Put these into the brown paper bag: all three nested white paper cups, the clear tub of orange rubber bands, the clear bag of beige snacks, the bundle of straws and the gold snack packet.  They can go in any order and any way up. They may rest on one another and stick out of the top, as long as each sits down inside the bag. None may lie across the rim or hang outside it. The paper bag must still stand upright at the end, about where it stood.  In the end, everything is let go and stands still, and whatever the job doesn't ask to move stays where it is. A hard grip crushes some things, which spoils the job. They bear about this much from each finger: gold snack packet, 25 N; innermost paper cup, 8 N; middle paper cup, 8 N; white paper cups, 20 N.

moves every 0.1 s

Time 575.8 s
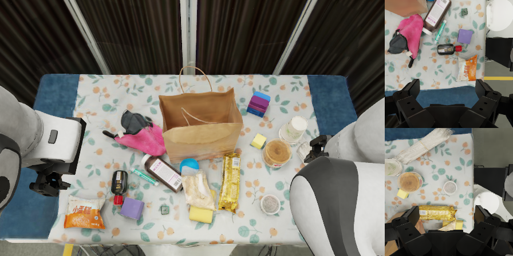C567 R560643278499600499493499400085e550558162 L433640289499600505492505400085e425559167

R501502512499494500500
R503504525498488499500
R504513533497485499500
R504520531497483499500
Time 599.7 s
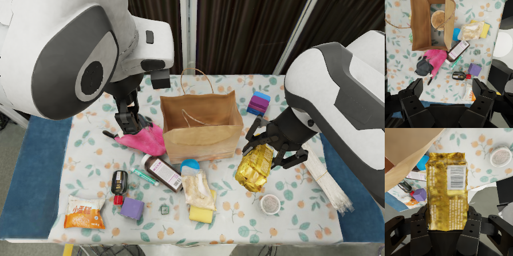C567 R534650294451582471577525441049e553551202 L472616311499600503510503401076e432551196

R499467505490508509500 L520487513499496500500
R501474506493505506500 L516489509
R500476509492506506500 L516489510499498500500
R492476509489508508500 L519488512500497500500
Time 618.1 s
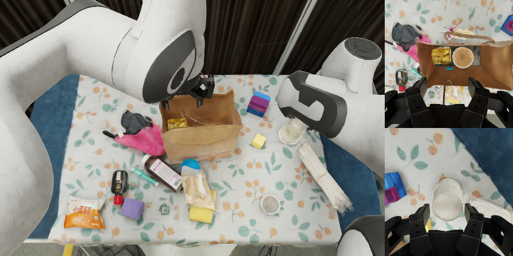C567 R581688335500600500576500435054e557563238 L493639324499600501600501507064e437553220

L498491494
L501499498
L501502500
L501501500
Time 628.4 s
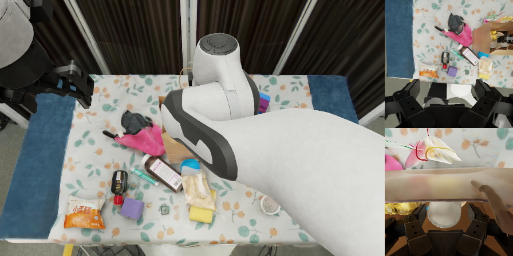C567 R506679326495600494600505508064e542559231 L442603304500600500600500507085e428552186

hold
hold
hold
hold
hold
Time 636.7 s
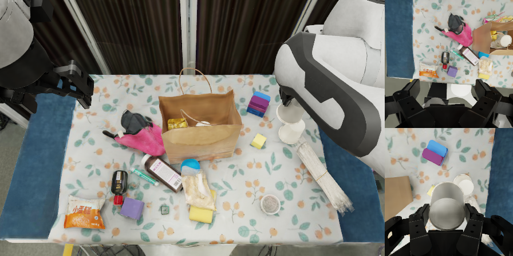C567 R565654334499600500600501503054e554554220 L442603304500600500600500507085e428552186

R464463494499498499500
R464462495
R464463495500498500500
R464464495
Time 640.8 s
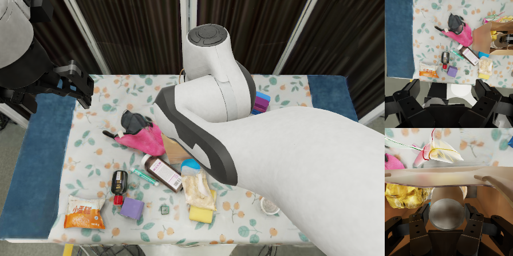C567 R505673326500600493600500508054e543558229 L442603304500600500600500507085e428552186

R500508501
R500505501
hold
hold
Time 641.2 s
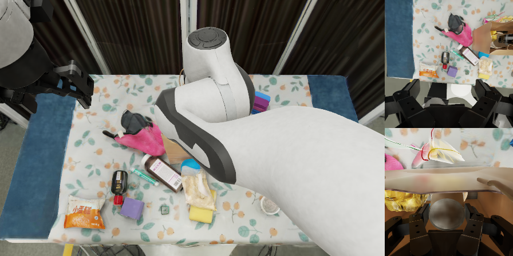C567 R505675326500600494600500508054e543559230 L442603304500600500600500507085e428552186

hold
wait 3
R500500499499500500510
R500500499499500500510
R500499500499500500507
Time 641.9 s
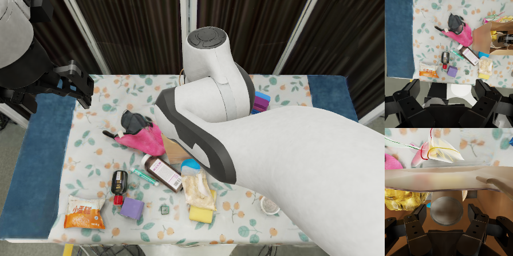C567 R505675326501600493600500508064e543559230 L442603304500600500600500507085e428552186

hold
hold
hold
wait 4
R500483502502500500500
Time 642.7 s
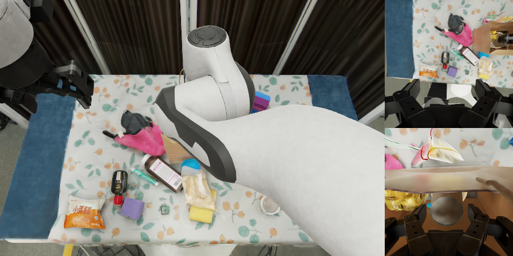C567 R505674326500600493600500508064e543558229 L442603304500600500600500507085e428552186

R500465503503500500500
R501448502504500500500
R501445501504500500500
R509450499
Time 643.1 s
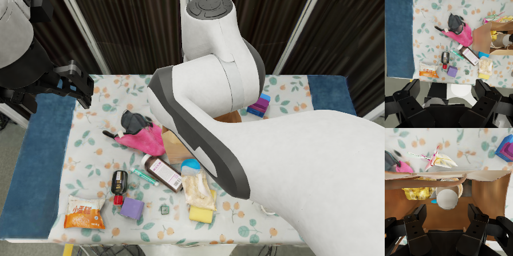C567 R506654328500600499600500508064e544555221 L442603304500600500600500507085e428552186

R517452495501500500500
R521463493
R518473492
R509491495
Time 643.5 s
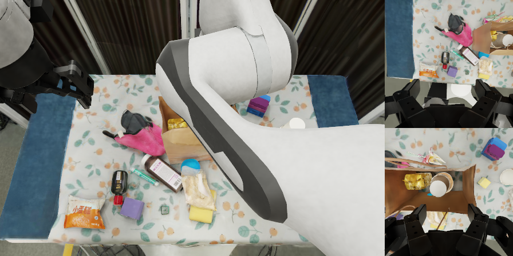C567 R513639326500600499600500508064e547553213 L442603304500600500600500507085e428552186

R503499499
R499502500
hold
hold
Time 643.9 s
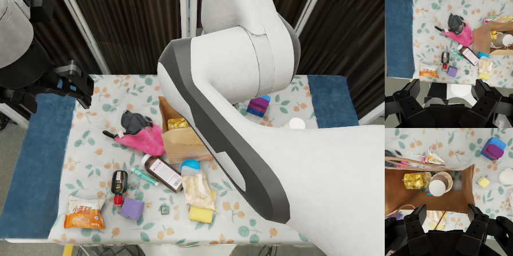C567 R513639325500600499600500508064e547552213 L442603304500600500600500507085e428552186

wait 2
R515501502501501500490
R530502505501501500490
R529502504500500500493
R525503504
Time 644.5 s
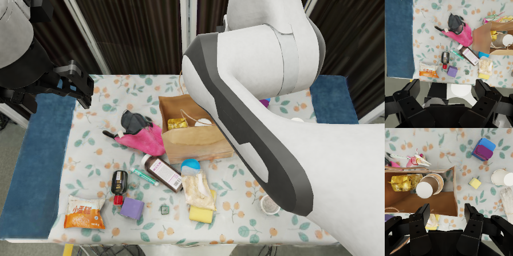C567 R523640327500600500600500507054e548552212 L442603304500600500600500507085e428552186

R525506504500501500500
R536509506
R523506504
R517508503
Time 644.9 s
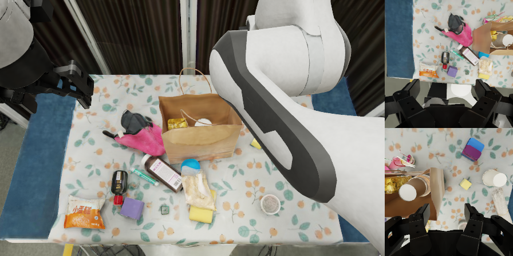C567 R534642329500600500600500506054e550552213 L442603304500600500600500507085e428552186

R521511504500501500500
R536517506
R522511504
R514511503
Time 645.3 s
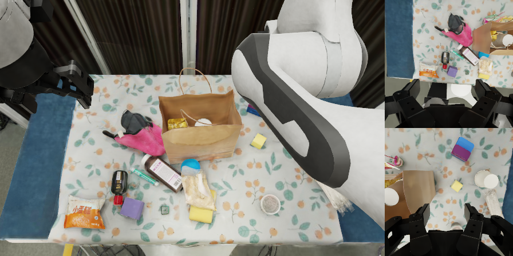C567 R544648330500600499600500505054e551553215 L442603304500600500600500507085e428552186

R518516503501501500500
R531524505
R520516504
R512513503
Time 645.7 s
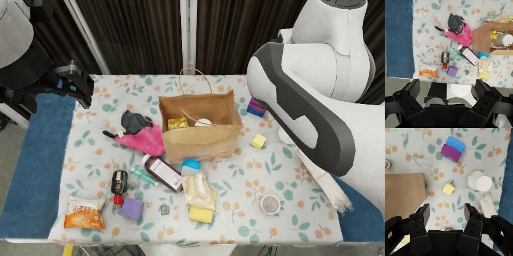C567 R553655332500600500600500503054e553554218 L442603304500600500600500507085e428552186

R516516503500501500500
R528526504
R518518504
R512514504
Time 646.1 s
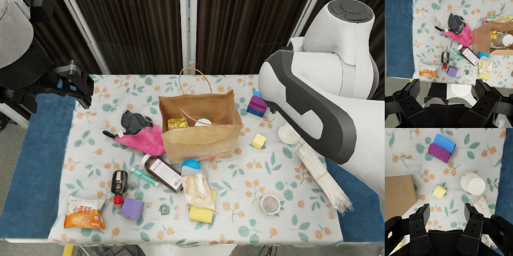C567 R561663333500600500600500502054e554555223 L442603304500600500600500507085e428552186

R516516503500501500500
R527526504
R517518504
R512514504
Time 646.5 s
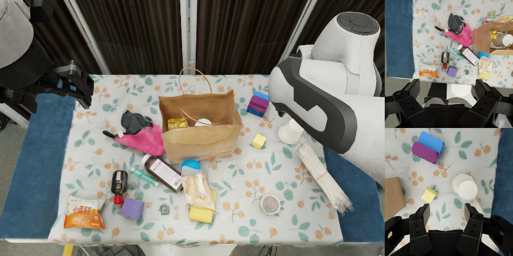C567 R568671334500600500600500501054e556557228 L442603304500600500600500507085e428552186

R517516504
R528526504500501500500
R517518504
R508515504
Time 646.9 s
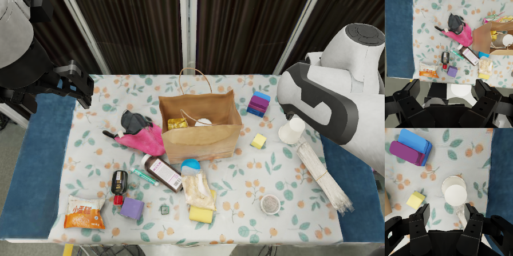C567 R576679335500600500600500500054e558560233 L442603304500600500600500507085e428552186

R507516502
R514524502
R512521502
R505510503500501500500
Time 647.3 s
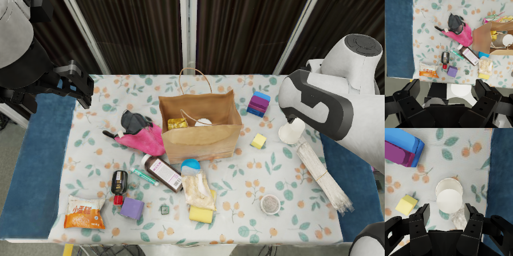C567 R580687336500600500600500500054e559562237 L442603304500600500600500507085e428552186

R502507501
R502509501
R501510501
R501509501
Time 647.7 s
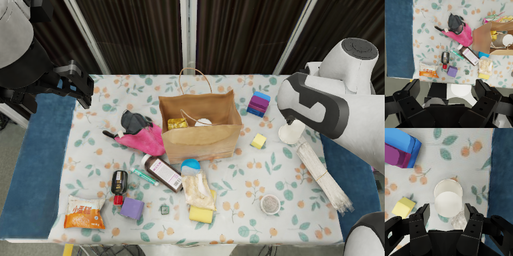C567 R581690336500600499600500499054e559563239 L442603304500600500600500507085e428552186

R501507500
R501507500
R501508500
R501505500
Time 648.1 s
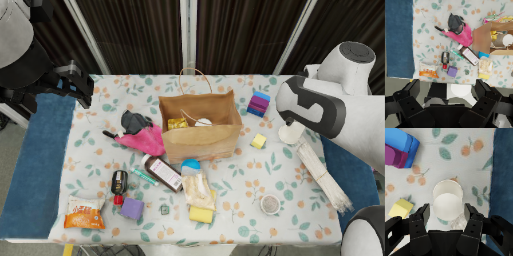C567 R581693336500600499600500499054e559564241 L442603304500600500600500507085e428552186

R500502500
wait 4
R500505500
R500510500
R501510500
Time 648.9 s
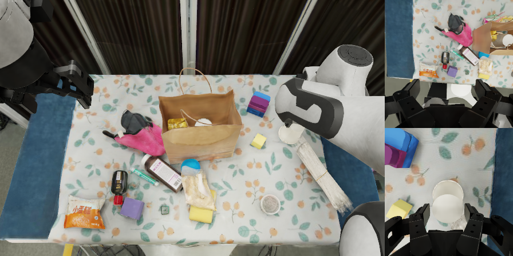C567 R581695336500600499600500499054e560565242 L442603304500600500600500507085e428552186

R501509501
R500506501
R500508500
R500507500
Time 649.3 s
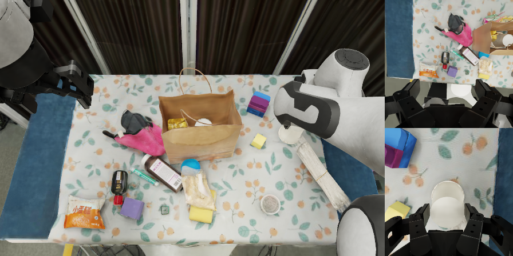C567 R581698336500600499600500499054e560566243 L442603304500600500600500507085e428552186

R500506500
R500506501
R500508501
R501506501
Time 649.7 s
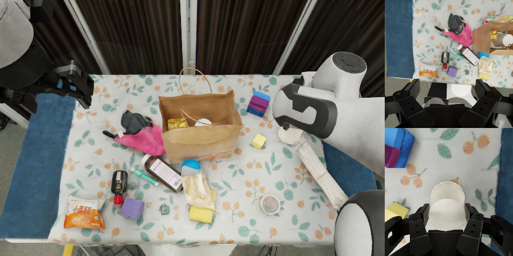C567 R581700336500600499600500499054e560567244 L442603304500600500600500507085e428552186

hold
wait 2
R499483500
R498465500
R489448497
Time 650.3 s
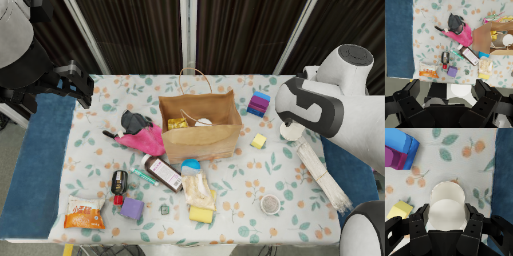C567 R580691337499600500600501499054e559564240 L442603304500600500600500507085e428552186

R480447495500499500500
R471455494500498499500
R469458493499498499500
R469457493
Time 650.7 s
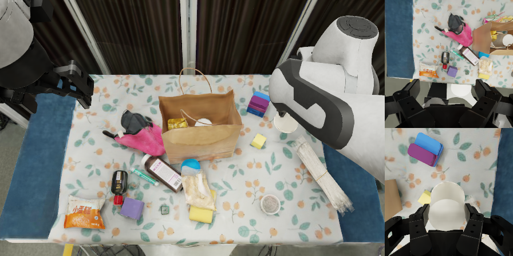C567 R568671335499600500600501502054e556557228 L442603304500600500600500507085e428552186

R469456494500499500500
R469457494500498499500
R469457493
R469456494499499499500
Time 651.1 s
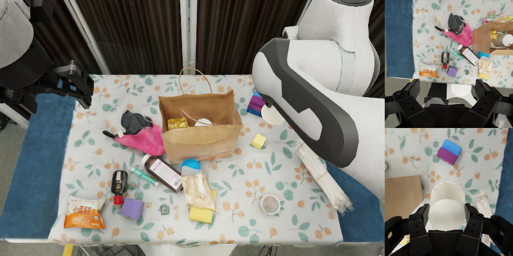C567 R554653334500600500600500504054e553554219 L442603304500600500600500507085e428552186

R470456494499498500500
R470457494
R468457495500499500500
R474465495
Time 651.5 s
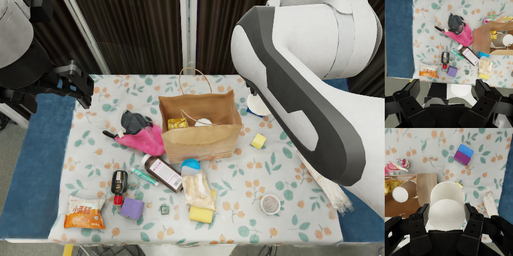C567 R541635332499600501600501507054e551552214 L442603304500600500600500507085e428552186

R481473495499499499500
R493489498
R499497500
R503502500
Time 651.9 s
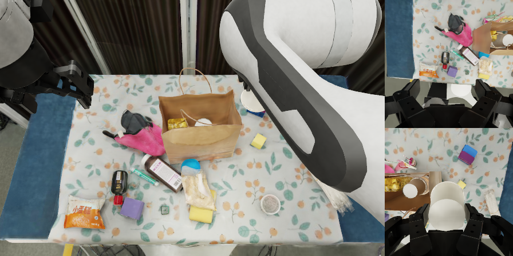C567 R537630332500600500600500508054e550552213 L442603304500600500600500507085e428552186

hold
hold
hold
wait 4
R485500498
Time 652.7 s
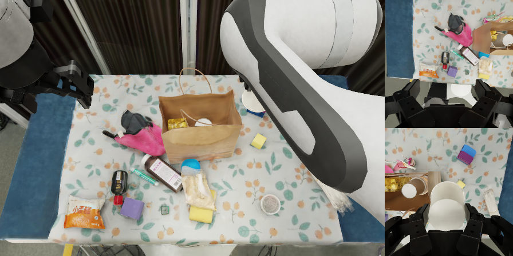C567 R537630331500600500600500508054e550552213 L442603304500600500600500507085e428552186

R470500497
R470500497
R474499498
R474499499
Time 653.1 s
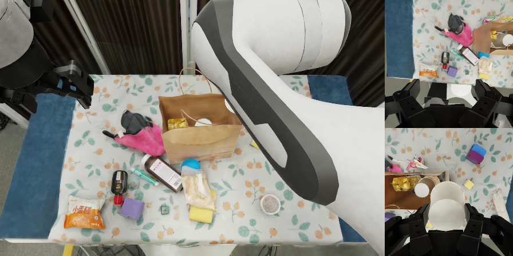C567 R525630330500600500600500508054e549552213 L442603304500600500600500507085e428552186

R462500498
R475500499
R481503500
R476505500
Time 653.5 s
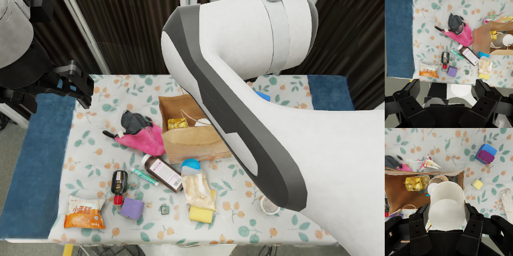C567 R514630329500600500600500508054e547553214 L442603304500600500600500507085e428552186

R462508498
R475519499
R494530501
R500538502
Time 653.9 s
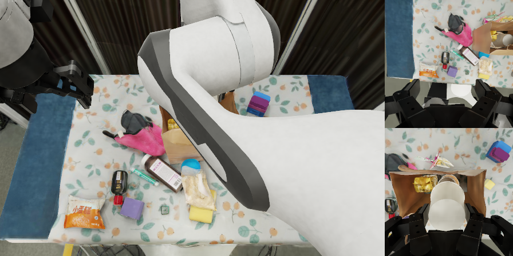C567 R506640328500600499600500508054e545554217 L442603304500600500600500507085e428552186

R496522502
R497519500
R501525497
R501539496
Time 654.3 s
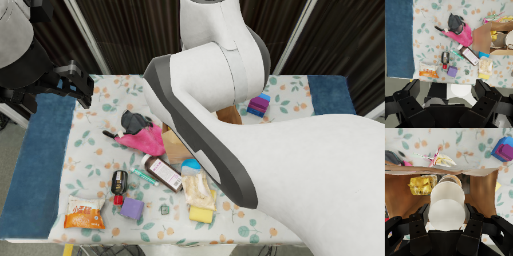C567 R505651327500600499600500508054e545554219 L442603304500600500600500507085e428552186

R500526499
R499519501
R499520500499500501500
R500528500
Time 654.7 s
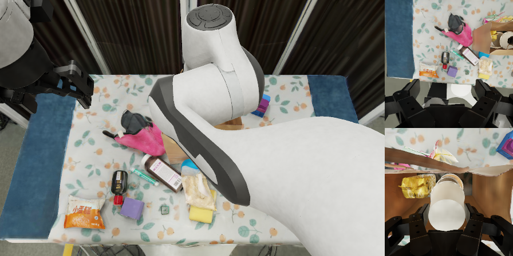C567 R505661326500600498600500508054e544555221 L442603304500600500600500507085e428552186

R499524502
R499512502
R499509500
R499511501
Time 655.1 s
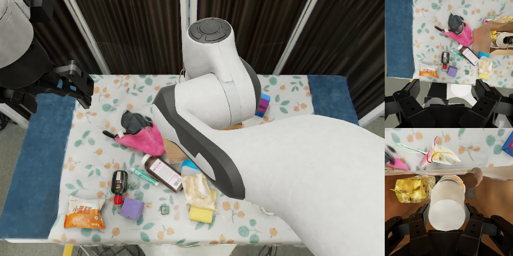C567 R505667326500600498600500508054e544556224 L442603304500600500600500507085e428552186

R500512501
R500509502
R500506502
R500507502
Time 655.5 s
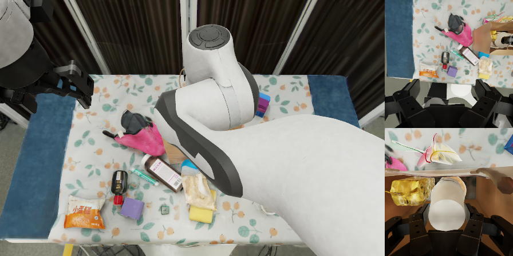C567 R505670326500600498600500508054e544557226 L442603304500600500600500507085e428552186

R500509501
R500507501
R500503502
R500500502
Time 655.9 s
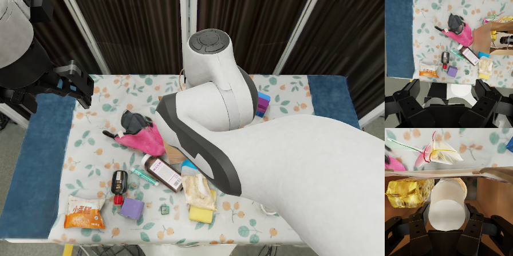C567 R505672326500600498600501508054e543557227 L442603304500600500600500507085e428552186

hold
hold
R500500501500500500510
R499500501500500500510
R499500501500500500508
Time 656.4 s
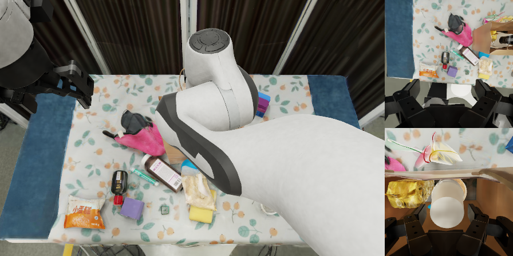C567 R505672326500600498600500508064e543557227 L442603304500600500600500507085e428552186

hold
hold
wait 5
R500484501
R500468503
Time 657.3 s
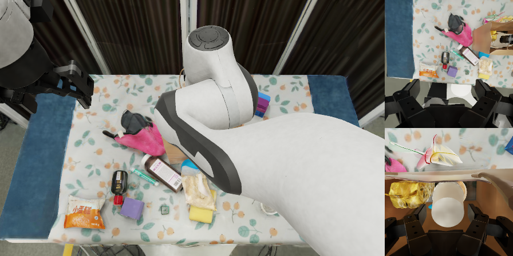C567 R505669327500600499600500508064e544557226 L442603304500600500600500507085e428552186

R501451503501500500500
R501448501
R509453497
R517456494
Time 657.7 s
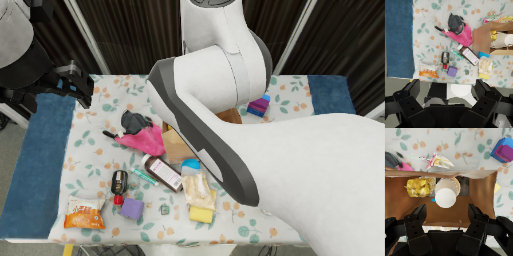C567 R508648328500600500600500508064e545554218 L442603304500600500600500507085e428552186

R520466493
R516475492
R506491495
R501499498
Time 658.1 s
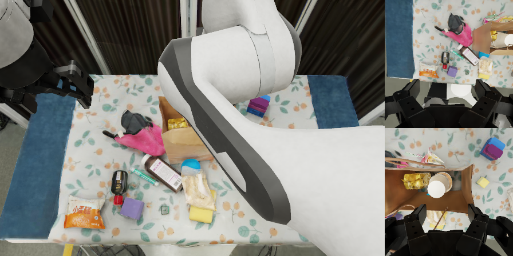C567 R513639325500600499600500508064e547552212 L442603304500600500600500507085e428552186

R499502499
hold
hold
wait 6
R513500499499499499500 L514502496500499500500
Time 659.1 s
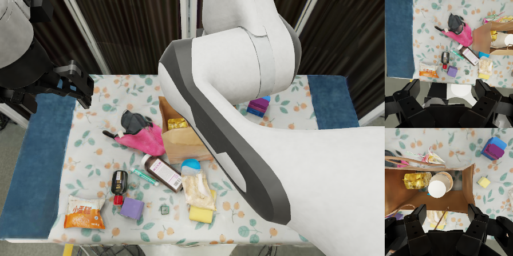C567 R514639325500600499600500508064e547552212 L443603304501600499600500507085e428552186

R527501498497497499500 L528505492
R529501498497497499500 L529505491501499501500
R527502498497497499500 L522512492
R526505496496496498500 L520519493500498500500
